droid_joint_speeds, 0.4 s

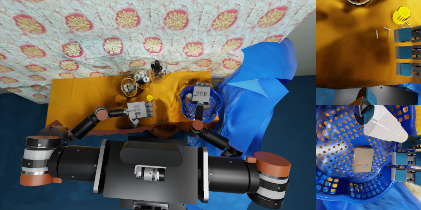R joints 117 -95 23 69 -58 -71 -105, 473 -261 113, -11 -21 -97, -76 64 -5, 58, tips -99 -55 142, -121 -143 145, -81 -139 137, -54 -155 134. L joints -102 -70 -48 96 -75 -38 -114, 298 126 88, 3 27 -96, 73 -66 -16, 55, tips -102 59 139, -108 130 141, -80 143 138, -50 153 133. Camera 36 -15 1238, 31 2 -95, 7 -100 0

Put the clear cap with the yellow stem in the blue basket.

[-0.06, 0.14, -0.08, -0.05, -0.10, 0.13, 0.30, 0.60, 0.000, 0.000, 0.000, 0.000, 0.000, 0.000, 0.000, 0.000, 0.000, 0.000, 0.000, 0.000, 0.00, 0.00, 0.00, 0.00, 0.00, 0.00, 0.00, 0.61, 0.000, 0.000, 0.000, 0.000, 0.000, 0.000, 0.000, 0.000, 0.000, 0.000, 0.000, 0.000]
